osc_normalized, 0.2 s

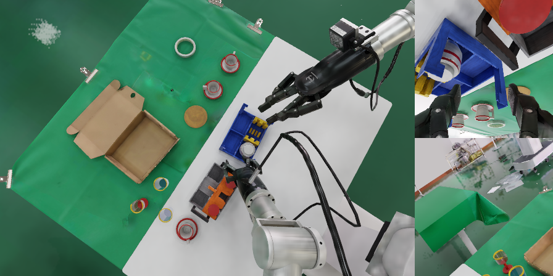R 351 -116 383, 38 85 -36, 70 -52 -48, 36. L 334 -4 124, 38 -34 -86, 66 75 0, 56. Camera 402 84 886, 8 -13 -99, -83 -55 0

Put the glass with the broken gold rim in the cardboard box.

[0.000, 0.000, 0.000, 0.000, 0.000, 0.000, 0.40, 0.066, 0.168, 0.011, -0.014, -0.015, 0.046, -0.03]
